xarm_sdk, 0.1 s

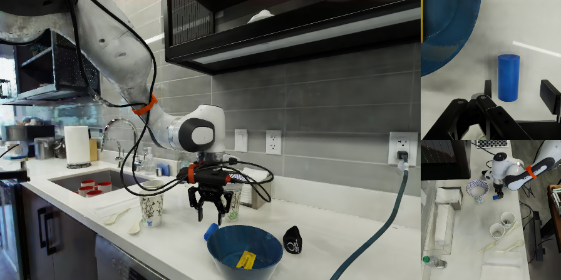R 558 -23 55, -1 1 -100, -38 92 2, 61. Camera 113 -433 359, 74 67 -9, 67 -74 -1
arm.set_servo_cartesian([558.4, -22.9, 55.1, 179.1, -0.3, -157.4])
arm.set_gripper_position(581)

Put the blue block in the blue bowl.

arm.set_servo_cartesian([562.8, -24.1, 49.1, 179.8, 0.3, -157.1])
arm.set_gripper_position(577)
